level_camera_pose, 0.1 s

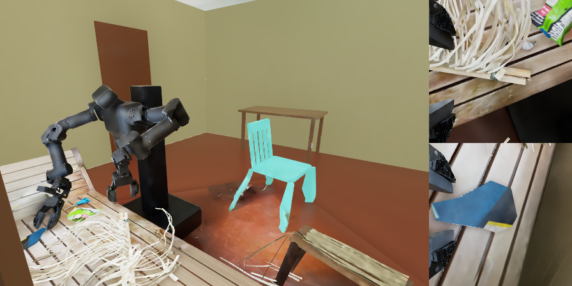R -918 776 1020, -14 69 -71, -98 0 19, 53. L -450 586 992, -14 97 21, 84 0 55, 69. Camera 790, 0 28 96, 100 0 0
R270694505486569429402500519053 L388647498486597521584500555069

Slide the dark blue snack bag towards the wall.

R271692506486569429402500519054 L388647498486597521584500555070
